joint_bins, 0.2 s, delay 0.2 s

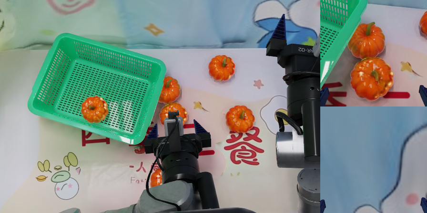R joints -13 -21 -6 -139 5 63 -66, 499 -327 396, 98 -20 -9, -20 -98 1, 103. L joints -27 5 -64 -110 -31 95 19, 352 -45 140, 79 -3 -61, 2 -100 7, 102. Camera 167 10 1023, 26 -2 -97, -7 -100 0

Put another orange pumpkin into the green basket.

128 128 128 128 128 128 128 255 135 130 121 147 126 110 112 255
